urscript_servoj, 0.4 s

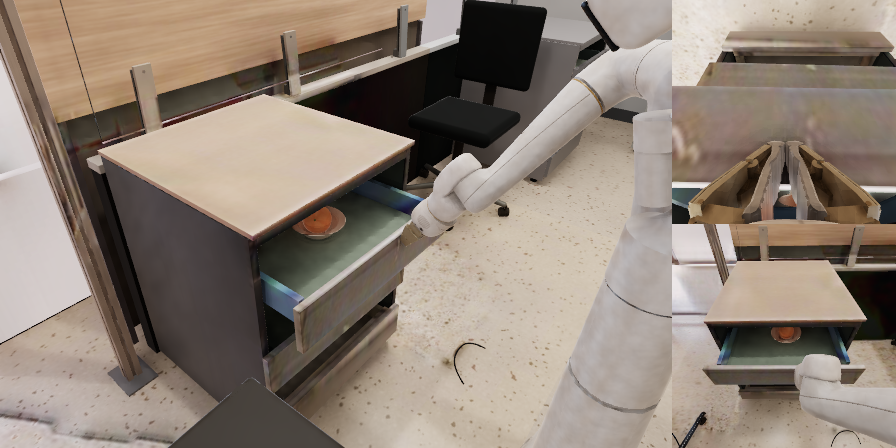R joints -4 10 45 122 -57 37 -94, 511 -104 617, 52 -2 -86, 4 100 -1, 0. Camera 66 770 1313, 51 -66 -56, -79 -61 0
servoj([-0.0712, 0.1736, 0.7790, 2.1220, -0.9967, 0.6443, -1.6442])
rq_move(255)

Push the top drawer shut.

servoj([-0.0088, 0.3129, 0.6575, 1.9352, -1.0727, 0.6556, -1.6999])
